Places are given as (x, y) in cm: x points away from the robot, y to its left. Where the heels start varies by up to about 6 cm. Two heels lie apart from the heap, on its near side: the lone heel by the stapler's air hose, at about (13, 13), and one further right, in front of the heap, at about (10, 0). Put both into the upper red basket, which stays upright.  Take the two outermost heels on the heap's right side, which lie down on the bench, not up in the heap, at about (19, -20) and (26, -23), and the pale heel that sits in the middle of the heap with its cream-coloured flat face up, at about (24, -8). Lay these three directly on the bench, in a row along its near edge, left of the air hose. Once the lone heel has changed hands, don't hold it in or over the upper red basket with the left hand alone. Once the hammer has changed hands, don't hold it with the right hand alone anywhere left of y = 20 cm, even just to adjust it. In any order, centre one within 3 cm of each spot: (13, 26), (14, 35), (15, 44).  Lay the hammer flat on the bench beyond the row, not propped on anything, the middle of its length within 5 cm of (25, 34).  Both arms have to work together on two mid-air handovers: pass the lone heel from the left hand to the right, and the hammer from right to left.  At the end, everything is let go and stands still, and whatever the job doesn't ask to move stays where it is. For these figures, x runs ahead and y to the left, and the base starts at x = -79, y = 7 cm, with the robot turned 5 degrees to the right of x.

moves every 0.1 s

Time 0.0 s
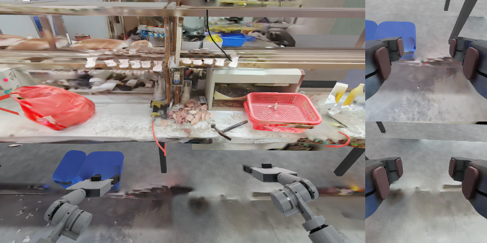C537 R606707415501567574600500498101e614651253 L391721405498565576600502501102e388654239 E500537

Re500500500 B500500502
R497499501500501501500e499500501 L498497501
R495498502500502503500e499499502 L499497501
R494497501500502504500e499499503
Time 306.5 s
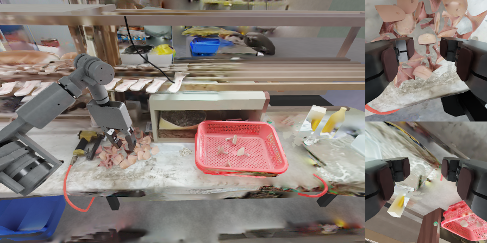C536 R694620342502593537416521450073e687588261 L429657408507599515596498473064e386581327 E500537

hold
hold
hold
hold
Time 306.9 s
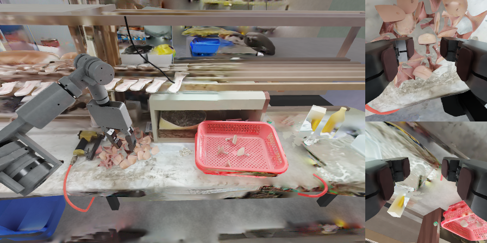C536 R694620342502593537416521450073e687588261 L429657408507599515596498473065e386581327 E500537

hold
hold
hold
hold
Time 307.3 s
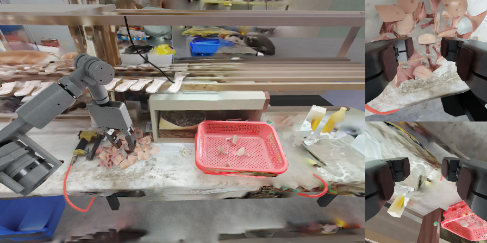C536 R694620342502593537416521450073e687588261 L429657408507599515596498473066e386581327 E500537

hold
hold
hold
hold
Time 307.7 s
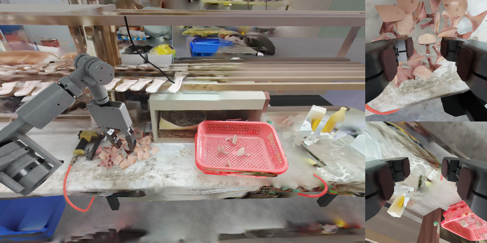C536 R694620342502593537416521450073e687588261 L429657408507599515596498473065e386581327 E500537

hold
hold
hold
hold
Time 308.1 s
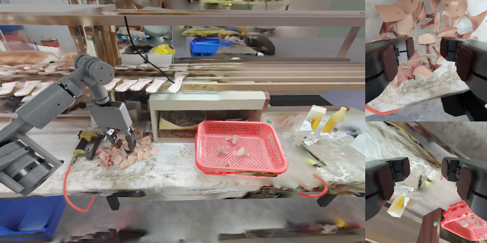C536 R694620342502593537416521450073e687588261 L429657408507599515596498473064e386581327 E500537

hold
hold
hold
hold
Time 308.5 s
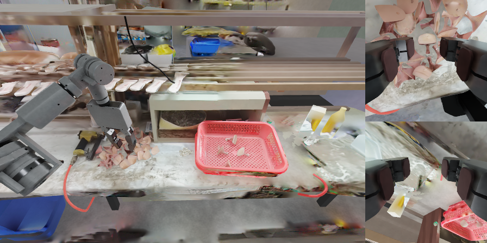C536 R694620342502593537416521450073e687588261 L429657408507599515596498473065e386581327 E500537

hold
hold
hold
hold
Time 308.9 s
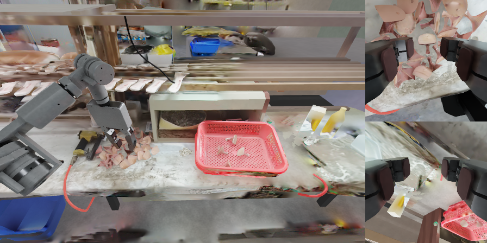C536 R694620342502593537416521450073e687588261 L429657408507599515596498473066e386581327 E500537

hold
hold
hold
hold
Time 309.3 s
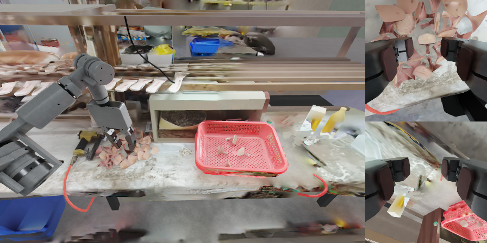C536 R694620342502593537416521450073e687588261 L429657408507599515596498473066e386581327 E500537

hold
hold
hold
hold
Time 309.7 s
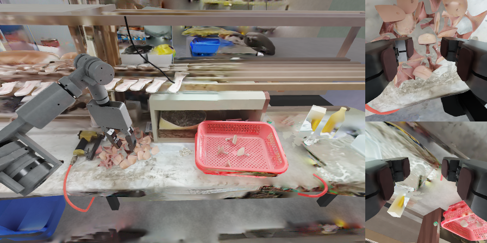C536 R694620342502593537416521450073e687588261 L429657408507599515596498473065e386581327 E500537

hold
hold
hold
hold
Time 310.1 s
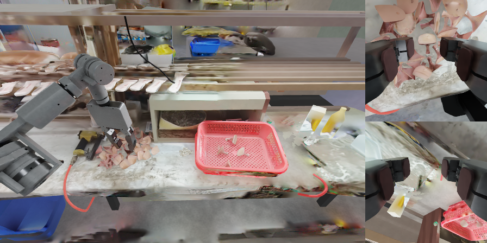C536 R694620342502593537416521450073e687588261 L429657408507599515596498473064e386581327 E500537

hold
hold
hold
hold
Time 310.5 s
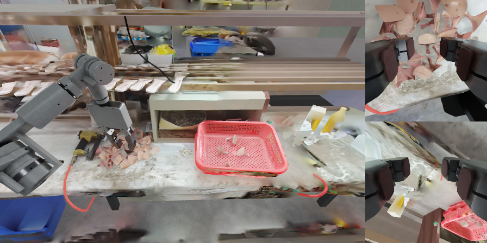C536 R694620342502593537416521450073e687588261 L429657408507599515596498473065e386581327 E500537

hold
hold
hold
hold
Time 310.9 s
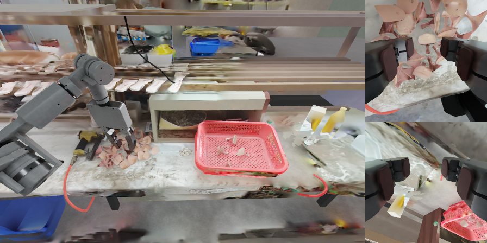C536 R694620342502593537416521450073e687588261 L429657408507599515596498473066e386581327 E500537

hold
hold
hold
hold
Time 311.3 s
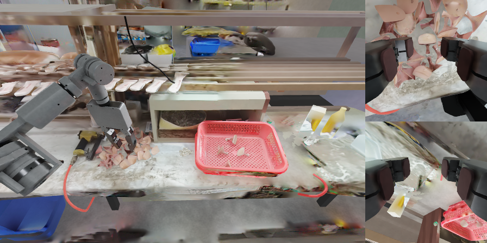C536 R694620342502593537416521450073e687588261 L429657408507599515596498473066e386581327 E500537

hold
hold
hold
hold
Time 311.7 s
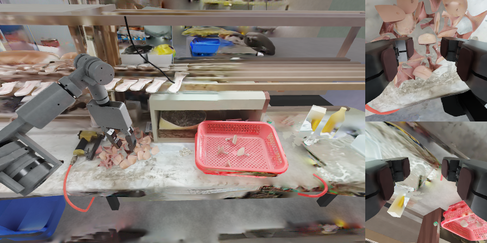C536 R694620342502593537416521450073e687588261 L429657408507599515596498473064e386581327 E500537

hold
hold
hold
hold
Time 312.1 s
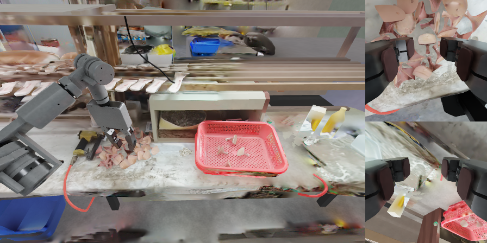C536 R694620342502593537416521450073e687588261 L429657408507599515596498473064e386581327 E500537

hold
hold
hold
hold
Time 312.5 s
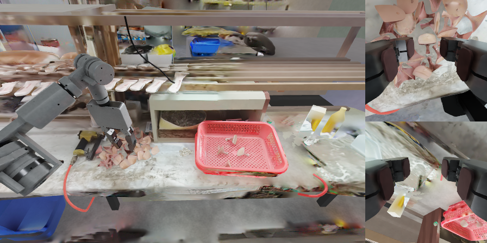C536 R694620342502593537416521450073e687588261 L429657408507599515596498473065e386581327 E500537

hold
hold
hold
hold
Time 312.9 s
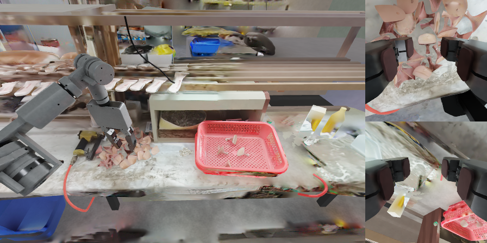C536 R694620342502593537416521450073e687588261 L429657408507599515596498473066e386581327 E500537

hold
hold
hold
hold
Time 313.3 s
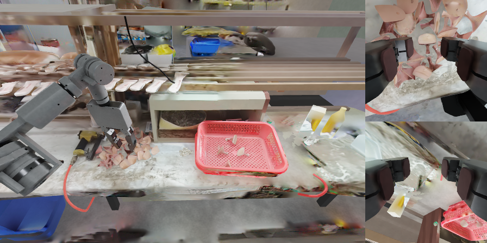C536 R694620342502593537416521450073e687588261 L429657408507599515596498473065e386581327 E500537

hold
hold
hold
hold
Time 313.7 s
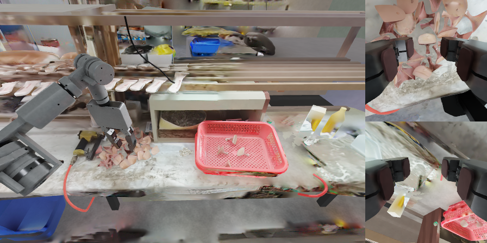C536 R694620342502593537416521450073e687588261 L429657408507599515596498473064e386581327 E500537

hold
hold
hold
hold
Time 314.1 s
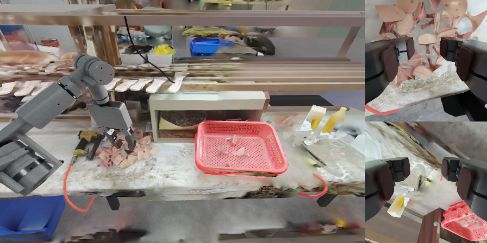C536 R694620342502593537416521450073e687588261 L429657408507599515596498473064e386581327 E500537

hold
hold
hold
hold
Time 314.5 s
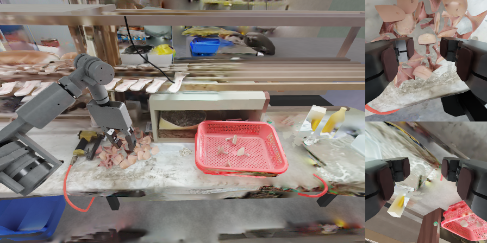C536 R694620342502593537416521450073e687588261 L429657408507599515596498473065e386581327 E500537

hold
hold
hold
hold
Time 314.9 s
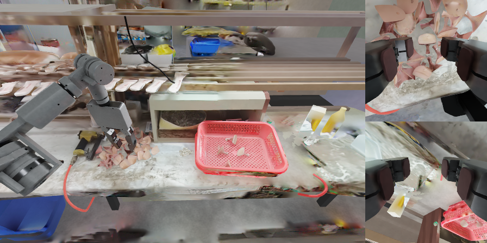C536 R694620342502593537416521450073e687588261 L429657408507599515596498473066e386581327 E500537

hold
hold
hold
hold
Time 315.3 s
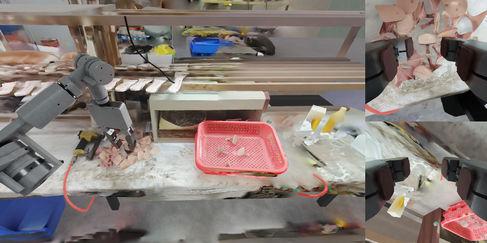C536 R694620342502593537416521450073e687588261 L429657408507599515596498473065e386581327 E500537

hold
hold
hold
hold
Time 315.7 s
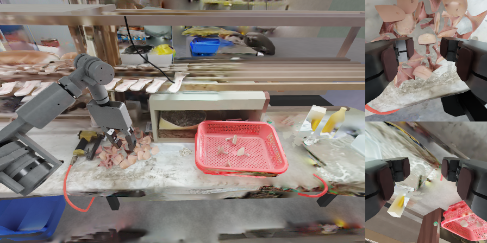C536 R694620342502593537416521450073e687588261 L429657408507599515596498473064e386581327 E500537

hold
hold
hold
hold
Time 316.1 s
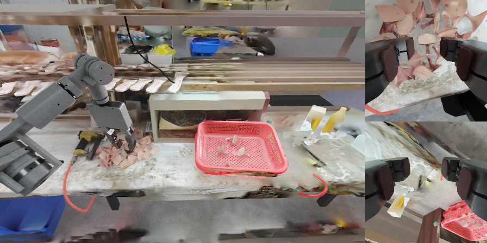C536 R694620342502593537416521450073e687588261 L429657408507599515596498473064e386581327 E500537

hold
hold
hold
hold
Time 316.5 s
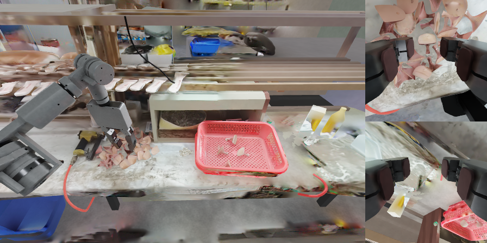C536 R694620342502593537416521450073e687588261 L429657408507599515596498473065e386581327 E500537

hold
hold
hold
hold
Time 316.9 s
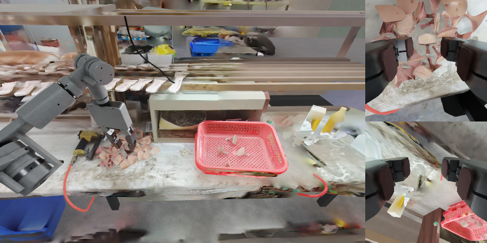C536 R694620342502593537416521450073e687588261 L429657408507599515596498473066e386581327 E500537

hold
hold
hold
hold
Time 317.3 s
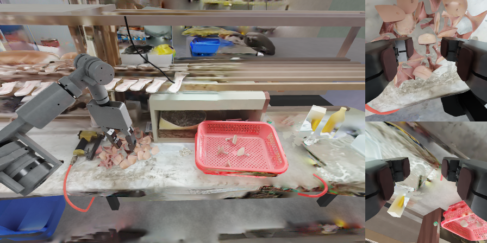C536 R694620342502593537416521450073e687588261 L429657408507599515596498473065e386581327 E500537

hold
hold
hold
hold
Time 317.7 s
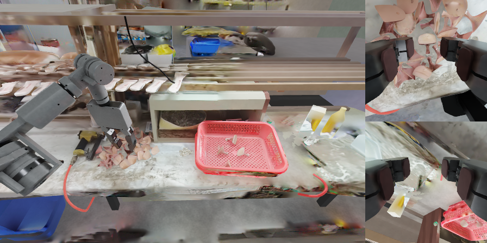C536 R694620342502593537416521450073e687588261 L429657408507599515596498473064e386581327 E500537

hold
hold
hold
hold
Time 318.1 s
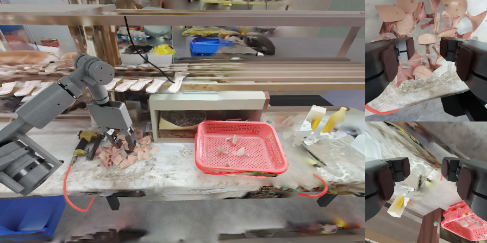C536 R694620342502593537416521450073e687588261 L429657408507599515596498473065e386581327 E500537

hold
hold
hold
hold
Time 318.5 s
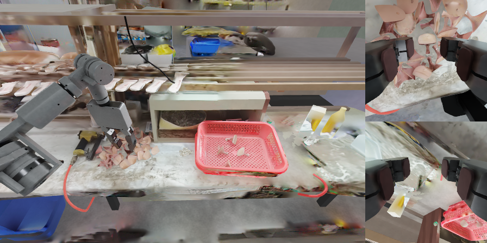C536 R694620342502593537416521450073e687588261 L429657408507599515596498473066e386581327 E500537

hold
hold
hold
hold
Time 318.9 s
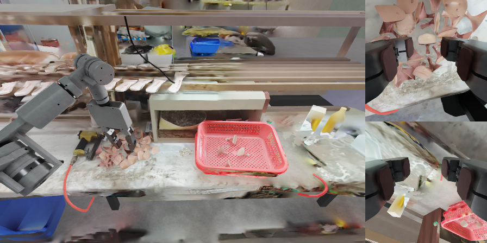C536 R694620342502593537416521450073e687588261 L429657408507599515596498473066e386581327 E500537

hold
hold
hold
hold
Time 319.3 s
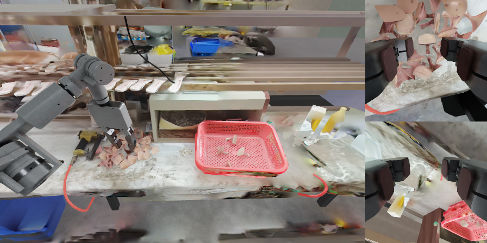C536 R694620342502593537416521450073e687588261 L429657408507599515596498473065e386581327 E500537

hold
hold
hold
hold
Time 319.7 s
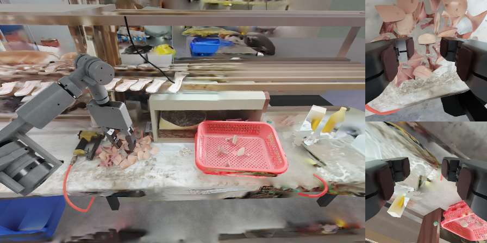C536 R694620342502593537416521450073e687588261 L429657408507599515596498473064e386581327 E500537

hold
hold
hold
hold
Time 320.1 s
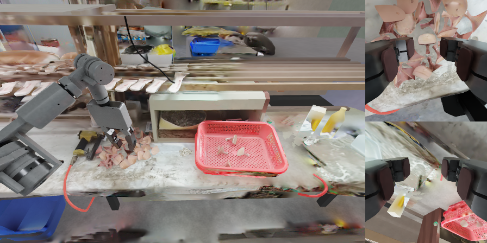C536 R694620342502593537416521450073e687588261 L429657408507599515596498473065e386581327 E500537

hold
hold
hold
hold
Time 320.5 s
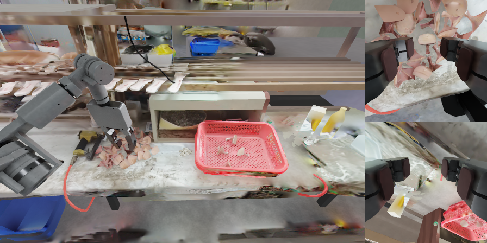C536 R694620342502593537416521450073e687588261 L429657408507599515596498473066e386581327 E500537

hold
hold
hold
hold
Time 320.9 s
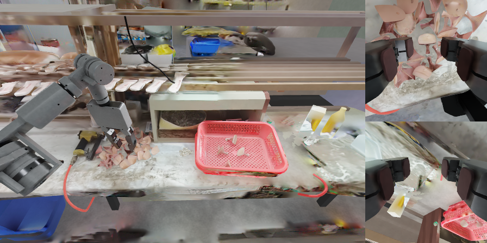C536 R694620342502593537416521450073e687588261 L429657408507599515596498473066e386581327 E500537

hold
hold
hold
hold
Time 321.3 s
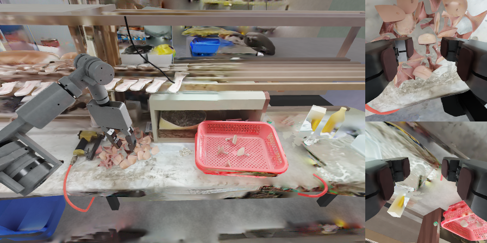C536 R694620342502593537416521450073e687588261 L429657408507599515596498473065e386581327 E500537

L500501500
L500502500499499500500
L501503500
L501502500498499500500
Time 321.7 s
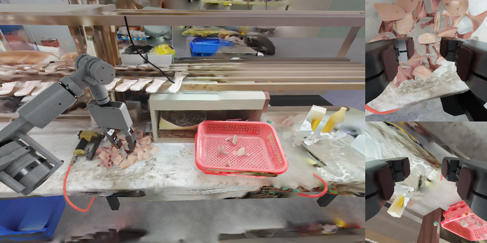C536 R694620342502593537416521450073e687588261 L429658408506599513596497474064e387581327 E500537

L501502500
L501502500499499500500e512501501
L501502500498499500500e513501501
L503503499498499500500
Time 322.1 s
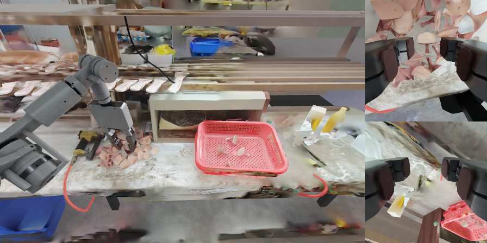C536 R694620342502593537416521450073e687588261 L430659408506599511597497475065e391580327 E500537

L502502500499499501500
L501502500499499500500
L500502500
L500502500
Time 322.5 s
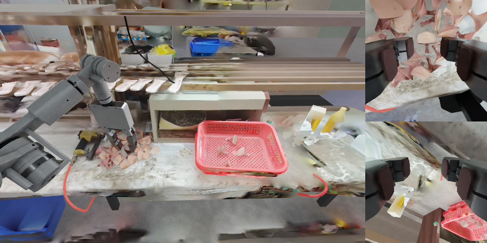C536 R694620342502593537416521450073e687588261 L430659408505599510597497476066e393579328 E500537

L500503500e507503500
L500503501e508504499
L502503500
L501502500
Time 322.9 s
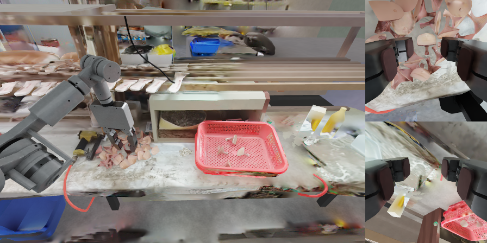C536 R694620342502593537416521450073e687588261 L430660409506599510597497476066e394580327 E500537

L501503500
L500503500
L500503500
L500503500
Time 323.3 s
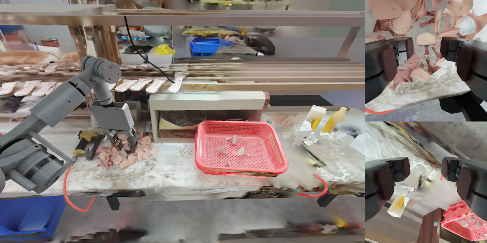C536 R694620342502593537416521450073e687588261 L430661409506599510597497476065e394581327 E500537

L500503500
L500503500e506503499
L500502500e507503499
L502503499
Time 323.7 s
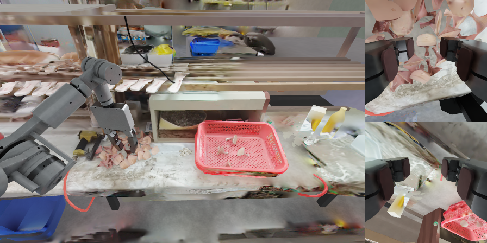C536 R694620342502593537416521450073e687588261 L430662409506599511597497476064e396582327 E500537

L500503500
L500503500
L501503500
L501503500
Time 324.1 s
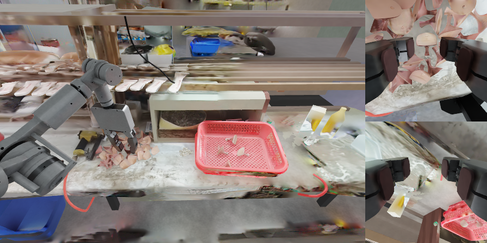C536 R694620342502593537416521450073e687588261 L430663409506599510597497476065e396583327 E500537

L500503500
L500503500
L500503500
L500502500
